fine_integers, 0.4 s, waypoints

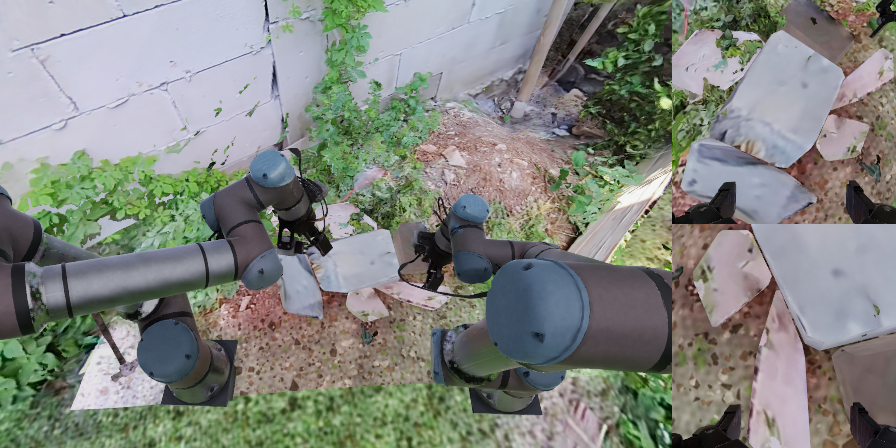R 278 -220 129, -8 17 -98, 99 -12 -10, 87. L 284 94 289, 2 -20 -98, -70 -70 13, 88. Camera -194 9 1123, 54 3 -84, 3 -100 -2
27786,-22034,12858,-22287,-19509,-750,8692,28387,9357,28886,27383,-11186,1396,8760

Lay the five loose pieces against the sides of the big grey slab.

34955,-22339,26734,-22182,-19358,-1825,8732,31345,9008,31260,26841,-11413,1628,8760
